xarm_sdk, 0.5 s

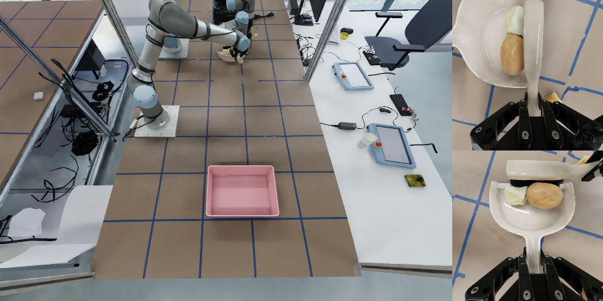R 521 154 68, -4 15 -99, 96 27 0, 30. L 593 368 71, -1 0 -100, -28 96 0, 25. Camera 439 -1131 998, -1 48 -88, 100 0 -1
right.set_servo_cartesian([520.7, 153.7, 67.6, 180.0, -9.1, 105.7])
right.set_gripper_position(294)
left.set_servo_cartesian([593.3, 368.1, 71.5, 180.0, -0.6, -163.9])
left.set_gripper_position(242)

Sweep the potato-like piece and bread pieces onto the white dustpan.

right.set_servo_cartesian([536.3, 159.4, 67.4, 179.9, -9.1, 105.7])
right.set_gripper_position(0)
left.set_servo_cartesian([585.5, 401.5, 71.7, 180.0, -0.5, -163.9])
left.set_gripper_position(0)
